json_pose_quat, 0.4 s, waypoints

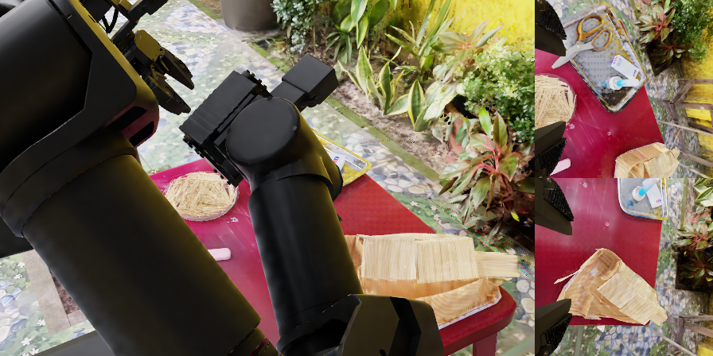R 342 -95 218, 54 12 -83, 15 -99 -4, 82. L 351 303 197, 61 -34 -72, -48 -88 1, 82. Camera -25 -615 740, 40 70 -59, 86 -50 0
{"right": {"position": [0.342, -0.095, 0.218], "rotation": [0.043, -0.955, -0.065, -0.287], "gripper": 0.082}, "left": {"position": [0.351, 0.303, 0.197], "rotation": [0.096, 0.899, -0.227, 0.361], "gripper": 0.082}}

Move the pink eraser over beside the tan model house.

{"right": {"position": [0.320, -0.050, 0.192], "rotation": [0.005, -0.984, -0.050, -0.170]}, "left": {"position": [0.337, 0.344, 0.175], "rotation": [0.106, 0.896, -0.308, 0.302]}}
